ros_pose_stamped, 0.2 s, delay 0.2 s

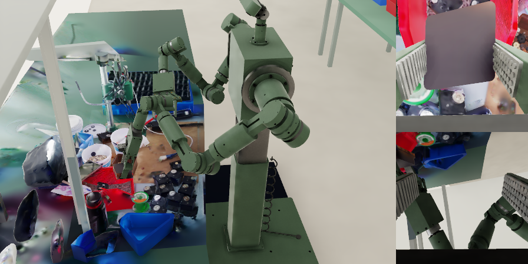R 424 -54 291, 4 87 -49, -98 13 16, 84. L 605 111 147, 33 -5 -94, 8 -99 8, 57. Base. Head 0 55. Camera 439 1522 1288, -8 -82 -56, -99 10 0
right_pose: {position: {x: 0.4245, y: -0.0541, z: 0.2909}, orientation: {x: -0.537, y: 0.675, z: 0.382, w: 0.331}}
right_gripper: {position: 0.0843}
left_pose: {position: {x: 0.6051, y: 0.1114, z: 0.1470}, orientation: {x: 0.985, y: 0.047, z: 0.165, w: 0.034}}
left_gripper: {position: 0.0571}
base: {forward: 0.0000, left: 0.0000, turn_left: 0.000}
head: {pan: 0.000, tilt: 0.959}

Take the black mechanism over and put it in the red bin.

right_pose: {position: {x: 0.4244, y: -0.0540, z: 0.2908}, orientation: {x: -0.538, y: 0.674, z: 0.381, w: 0.332}}
right_gripper: {position: 0.0848}
left_pose: {position: {x: 0.6262, y: 0.1116, z: 0.0716}, orientation: {x: 0.984, y: 0.043, z: 0.174, w: -0.006}}
left_gripper: {position: 0.0505}
base: {forward: 0.0000, left: 0.0000, turn_left: -0.005}
